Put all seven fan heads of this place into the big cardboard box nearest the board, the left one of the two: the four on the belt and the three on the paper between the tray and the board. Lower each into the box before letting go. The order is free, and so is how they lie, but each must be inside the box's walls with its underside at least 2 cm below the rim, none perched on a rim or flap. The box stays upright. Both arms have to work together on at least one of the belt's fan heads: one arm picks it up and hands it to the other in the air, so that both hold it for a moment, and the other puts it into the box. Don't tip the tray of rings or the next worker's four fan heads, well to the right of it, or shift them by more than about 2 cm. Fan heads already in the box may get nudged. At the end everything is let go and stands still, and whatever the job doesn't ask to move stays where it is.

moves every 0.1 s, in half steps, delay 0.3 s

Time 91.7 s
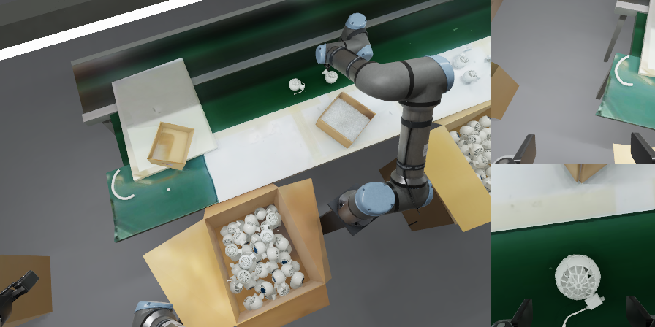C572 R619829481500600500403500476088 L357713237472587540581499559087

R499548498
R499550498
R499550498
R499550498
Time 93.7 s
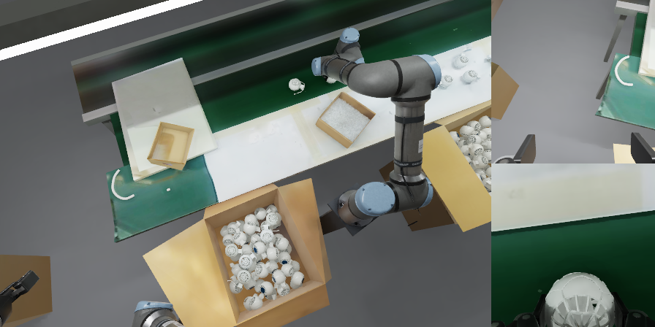C572 R619848481500600500403500475061 L357713237472587540581499559087

R498448501
R498448501
R498448501
R498446501
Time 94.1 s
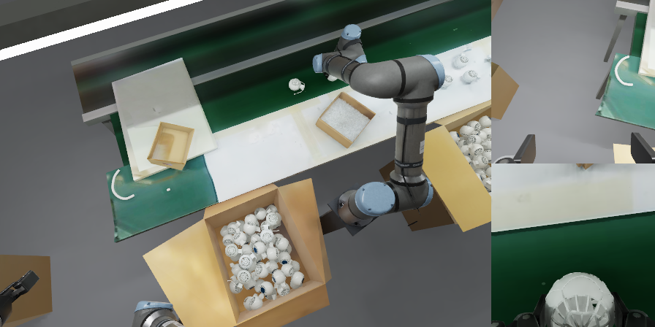C572 R619843481500600500403500475061 L357713237472587540581499559087

R498444501
R498444501
R498444501
R498446501
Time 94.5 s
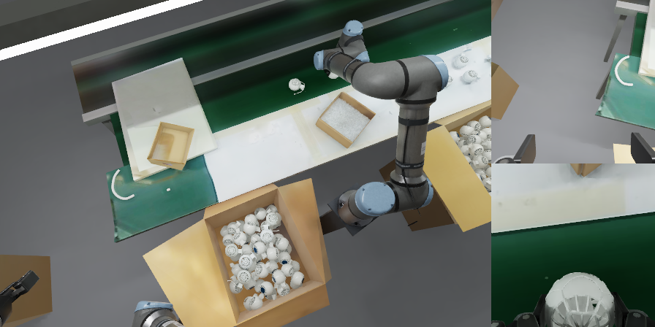C572 R619837481500600500403500475061 L357713237472587540581499559087

R497446502
R497446502
R498446504
R500446503
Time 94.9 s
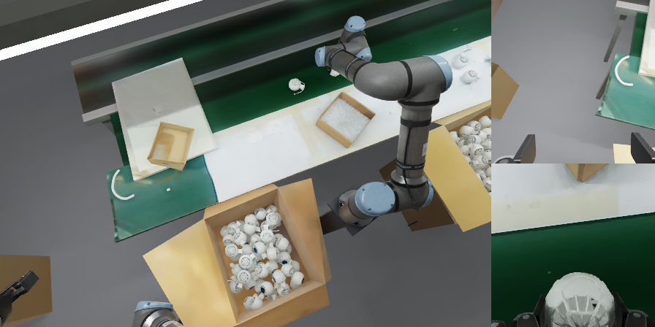C572 R619831481500600500403500475061 L357713237472587540581499559087

R498456501
R498464501
R498476501
R498484501
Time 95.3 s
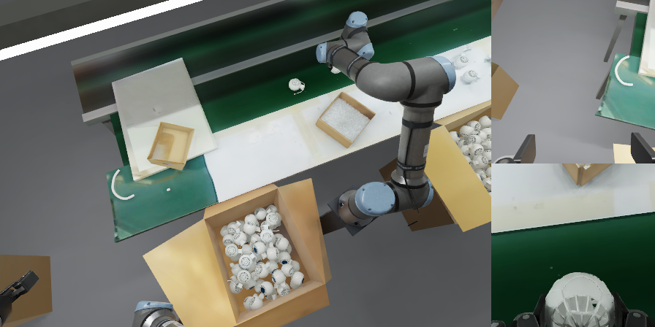C572 R619825481500600500403500475061 L357713237472587540581499559087

R498488501
R498492501
R498494501
R498496501
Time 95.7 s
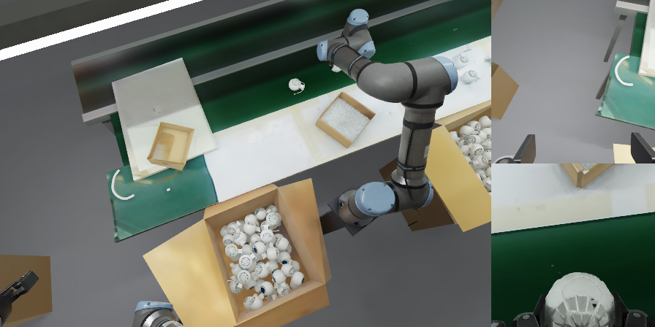C572 R619823481500600500403500475061 L357713237472587540581499559087

hold
hold
hold
hold
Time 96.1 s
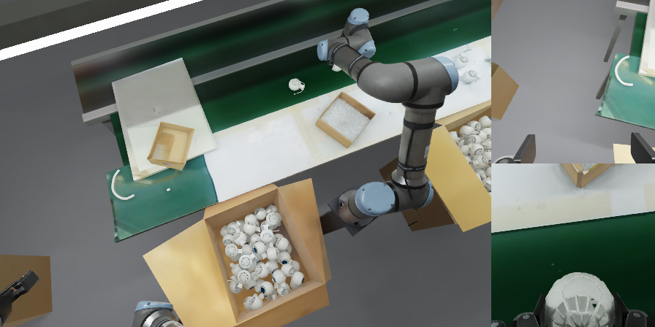C572 R619822481500600500403500475061 L357713237472587540581499559087

hold
R492502499
R471500495
R435498487
R392496476
R345492461
R301490442500502500490
R261488420
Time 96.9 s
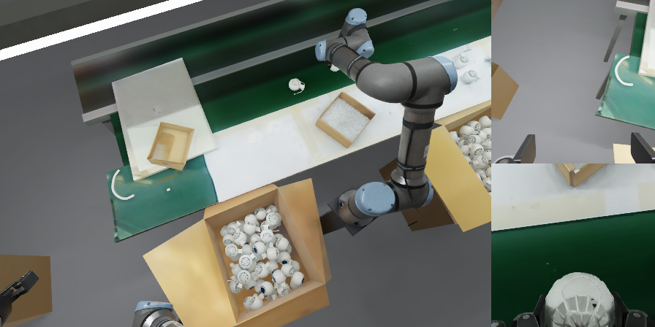C572 R616821480500600500403500475061 L357713237472587540581499559087

R307490430
R284490407
R262488381500502500490
R308490399
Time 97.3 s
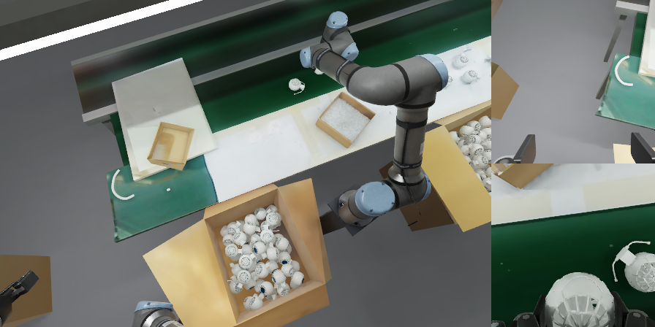C572 R594820475500600500403500475061 L357713237472587540581499559087

R279490366
R259488331500504500490
R304490357
R284490317
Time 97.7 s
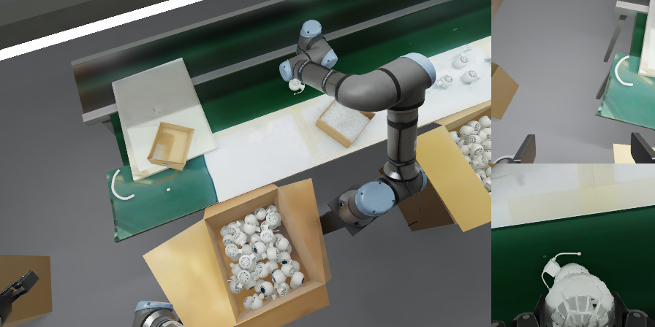C572 R567819463500600500403500476061 L357713237472587540581499559087

R344492360
R320492315
R306490266
R343492303
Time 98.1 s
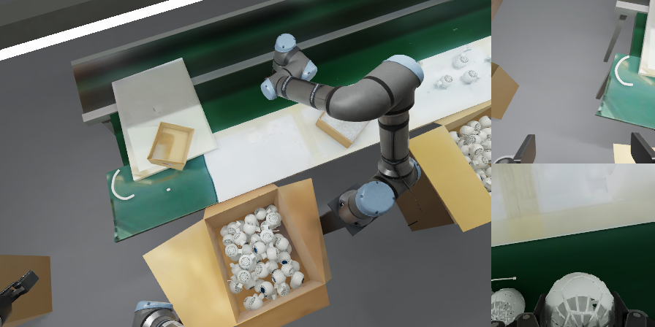C572 R541818444500600500403500477061 L357713237472587540581499559087

R334492257500502500490
R385494318
R378494272
R378494226500504500490
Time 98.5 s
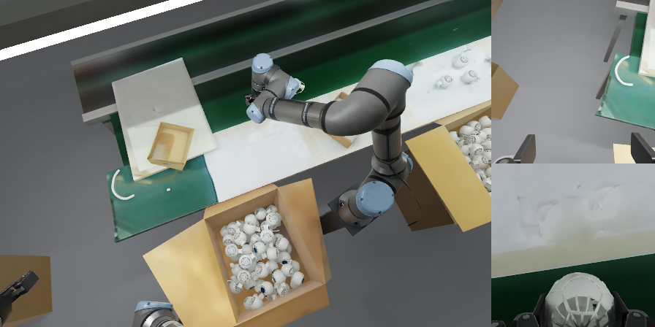C572 R519816421500600500403500478061 L357713237472587540581499559087

R405496271
R412496231
R444498299
R452498261
